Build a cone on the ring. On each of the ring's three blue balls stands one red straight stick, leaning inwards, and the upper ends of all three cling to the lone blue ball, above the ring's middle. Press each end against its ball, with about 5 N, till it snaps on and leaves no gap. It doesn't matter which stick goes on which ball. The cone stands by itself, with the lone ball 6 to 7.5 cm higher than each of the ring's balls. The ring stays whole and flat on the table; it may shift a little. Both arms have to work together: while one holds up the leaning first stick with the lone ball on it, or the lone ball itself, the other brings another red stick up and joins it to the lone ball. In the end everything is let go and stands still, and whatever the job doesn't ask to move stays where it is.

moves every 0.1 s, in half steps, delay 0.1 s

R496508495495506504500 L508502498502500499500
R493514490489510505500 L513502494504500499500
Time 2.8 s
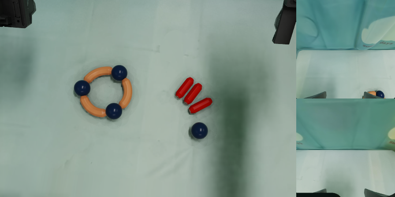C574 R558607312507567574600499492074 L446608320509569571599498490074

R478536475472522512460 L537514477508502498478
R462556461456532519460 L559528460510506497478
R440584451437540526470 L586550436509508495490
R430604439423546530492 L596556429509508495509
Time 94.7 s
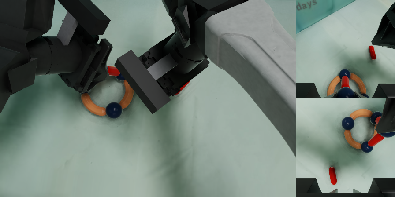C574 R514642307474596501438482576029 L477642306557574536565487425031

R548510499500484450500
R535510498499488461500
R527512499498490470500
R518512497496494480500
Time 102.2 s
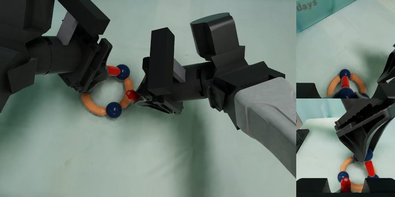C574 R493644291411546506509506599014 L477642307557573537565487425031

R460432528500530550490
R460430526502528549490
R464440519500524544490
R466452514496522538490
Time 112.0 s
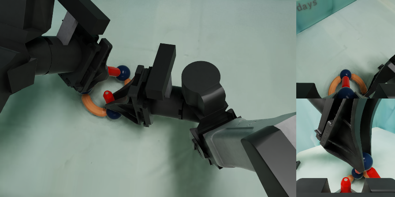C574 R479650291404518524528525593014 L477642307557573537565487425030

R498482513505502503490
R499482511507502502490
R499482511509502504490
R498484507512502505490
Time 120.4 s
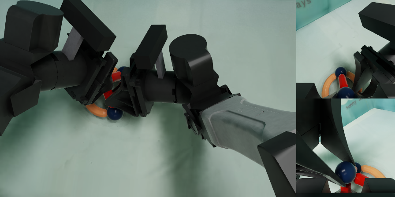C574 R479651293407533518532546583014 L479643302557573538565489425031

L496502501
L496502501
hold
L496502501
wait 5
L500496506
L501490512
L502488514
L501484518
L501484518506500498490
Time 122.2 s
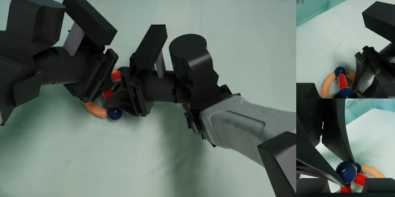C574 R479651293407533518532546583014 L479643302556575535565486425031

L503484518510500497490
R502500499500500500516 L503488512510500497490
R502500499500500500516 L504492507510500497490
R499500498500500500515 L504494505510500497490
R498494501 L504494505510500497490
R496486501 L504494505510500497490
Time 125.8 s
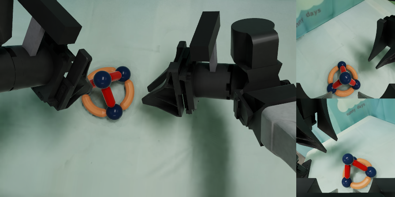C574 R498637291407532519532544584029 L470626297557572540567489426050

R504508491493500498500 L488478489
R504506493494500500500 L493486496
R503506495 L496488501
R503504497 L497490503
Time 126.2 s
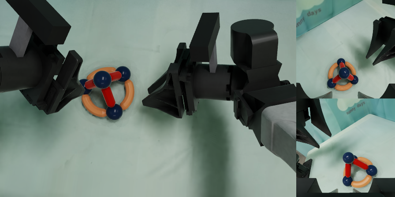C574 R498638291407533518532545583029 L468624294556573538566488426050

R501504498 L498488507
R501504498 L498486507
L498488507
L497494505
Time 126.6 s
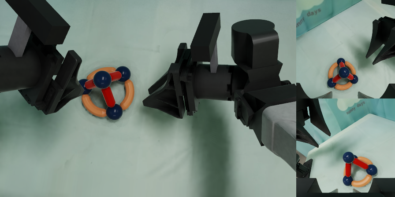C574 R499638291407533518532546583029 L468623295557573539566489425050

hold
hold
hold
hold
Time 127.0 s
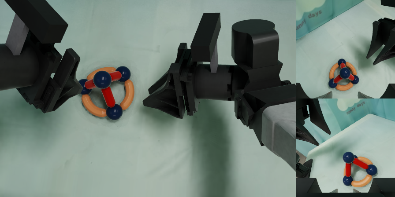C574 R499638291407533518532546583029 L468623295557573539565489425050

hold
hold
hold
hold
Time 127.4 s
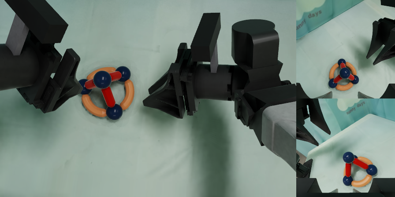C574 R499638291407533518532546583029 L468623295557573539565489425050

hold
hold
hold
hold
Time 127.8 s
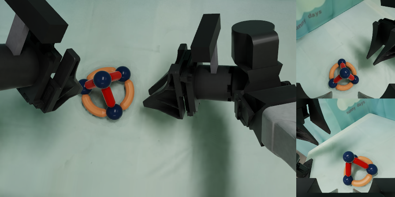C574 R499638290407533518532546583029 L468623295557573539565489425050

hold
hold
hold
hold
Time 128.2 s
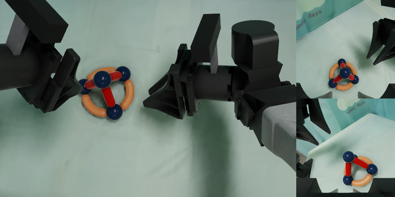C574 R499638290407533518532546583029 L468623295557573539565489425050

done
